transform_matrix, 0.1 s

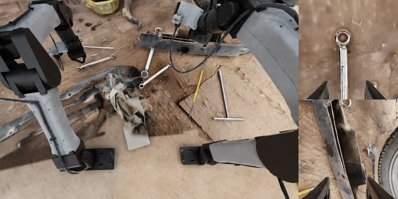R 445 -183 260, 68 2 -73, 70 -31 64, 41. L 469 326 68, 1 13 -99, 92 40 6, 40. Camera 55 1 598, 33 -3 -94, -3 -100 2
right matrix: 0.216 0.702 0.678 0.445 0.950 -0.312 0.020 -0.183 0.225 0.640 -0.734 0.260; gripper: 0.041
left matrix: -0.402 0.916 0.010 0.469 0.909 0.397 0.128 0.326 0.113 0.060 -0.992 0.068; gripper: 0.040

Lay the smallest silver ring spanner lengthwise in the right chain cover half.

right matrix: 0.216 0.702 0.679 0.445 0.950 -0.312 0.020 -0.183 0.225 0.640 -0.734 0.260; gripper: 0.042
left matrix: -0.405 0.912 -0.070 0.454 0.904 0.411 0.122 0.331 0.140 -0.014 -0.990 0.052
